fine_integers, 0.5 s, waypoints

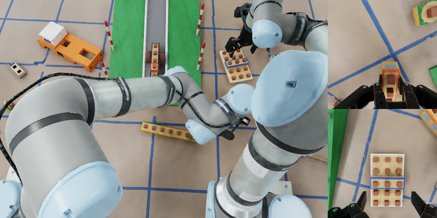R 592 -329 90, 0 0 -100, 26 -97 0, 87. L 339 -274 50, 23 -13 -97, 49 87 0, 32. Camera -4 -44 900, 39 1 -92, 5 -100 1
59197,-32938,9038,-31138,-4119,-46,8688,33851,-27367,4992,7336,27929,-937,3228

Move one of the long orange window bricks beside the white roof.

59219,-32942,9051,-31142,-4124,-52,8726,33817,-27287,3629,7343,27941,-931,4
